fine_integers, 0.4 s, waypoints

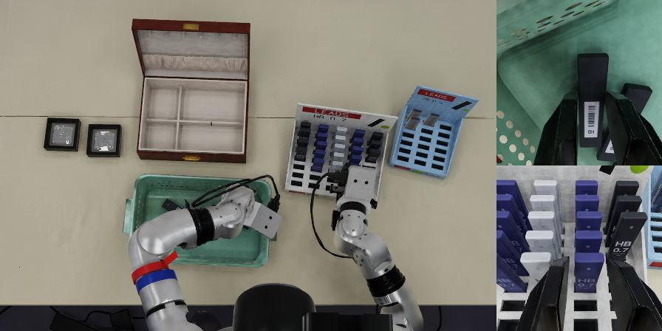R 369 -167 87, 89 -12 -44, -13 -99 0, 28. L 279 66 16, 0 2 -100, -92 40 1, 19. Camera 1 35 1367, 28 1 -96, 3 -100 0
36907,-16668,8729,25992,-1636,16287,2849,27855,6638,1559,-17192,26154,235,1902

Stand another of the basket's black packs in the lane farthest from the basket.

36736,-16681,9195,25997,-1632,16291,2706,27708,6607,2492,-17171,26184,248,648
